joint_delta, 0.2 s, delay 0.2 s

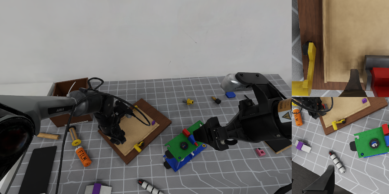R joints 39 59 -57 10 59 19, 186 -106 281, 31 46 -83, 35 -87 -34, 100. L joints -23 110 -59 0 43 21, 303 174 37, 0 -1 -100, -72 -70 1, 44. Camera 11 38 597, 66 2 -75, 0 -100 -3

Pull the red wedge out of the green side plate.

L499508501500496498499
